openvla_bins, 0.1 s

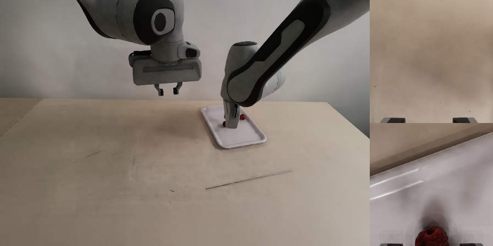R 167 -12 682, -2 77 64, 11 -63 77, 41. L -52 -100 548, -3 77 64, 97 -13 20, 34. Camera 463, 2 -77 -64

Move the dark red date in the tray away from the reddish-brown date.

128 131 131 128 128 128 137 128 128 128 128 128 128 110
